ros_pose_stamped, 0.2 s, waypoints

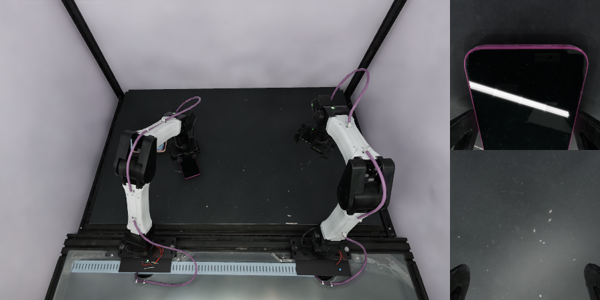R 346 -296 125, 16 1 -99, -57 -81 -10, 93. L 364 198 17, -3 1 -100, 35 -94 -2, 71. Camera -156 -1 940, 52 3 -86, 1 -100 -3
right_pose: {position: {x: 0.3462, y: -0.2957, z: 0.1249}, orientation: {x: -0.949, y: 0.304, z: -0.077, w: 0.028}}
right_gripper: {position: 0.0933}
left_pose: {position: {x: 0.3640, y: 0.1978, z: 0.0169}, orientation: {x: -0.984, y: -0.178, z: 0.013, w: 0.008}}
left_gripper: {position: 0.0713}

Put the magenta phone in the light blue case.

right_gripper: {position: 0.0932}
left_pose: {position: {x: 0.3638, y: 0.1980, z: 0.0429}, orientation: {x: -0.984, y: -0.178, z: 0.011, w: 0.012}}
left_gripper: {position: 0.0302}
